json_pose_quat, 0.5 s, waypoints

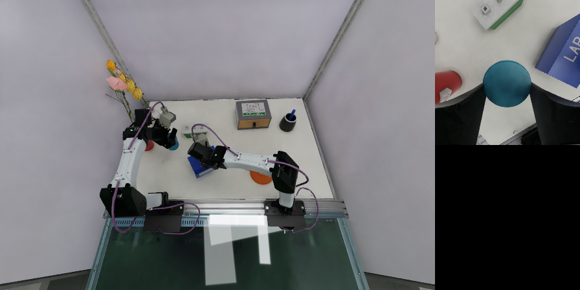R 216 91 133, 56 30 -77, -47 88 0, 10. L 296 271 210, 53 -36 -77, -57 -82 -1, 67. Camera -170 0 962, 50 3 -87, 0 -100 -3
{"right": {"position": [0.216, 0.091, 0.133], "rotation": [0.329, -0.227, 0.913, 0.082], "gripper": 0.010}, "left": {"position": [0.296, 0.271, 0.210], "rotation": [0.099, 0.897, -0.281, 0.328], "gripper": 0.067}}

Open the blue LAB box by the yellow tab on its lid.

{"right": {"position": [0.201, 0.031, 0.128], "rotation": [0.329, -0.118, 0.937, 0.015], "gripper": 0.000}, "left": {"position": [0.297, 0.270, 0.210], "rotation": [0.100, 0.896, -0.282, 0.327], "gripper": 0.056}}
